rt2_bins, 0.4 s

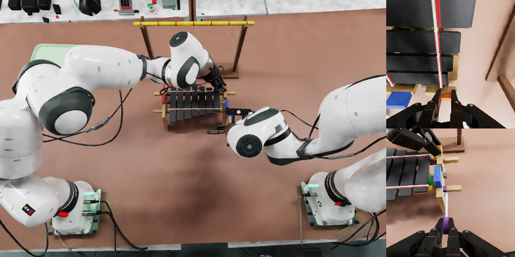R 260 -137 124, 50 -2 -86, -6 -100 -1, 12. L 441 -120 145, -1 -50 -87, 100 -2 -1, 21. Camera -90 16 1039, 36 1 -93, -3 -100 -2

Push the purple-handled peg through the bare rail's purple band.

0 128 128 128 128 128 128 255 128 128 128 128 128 128 254
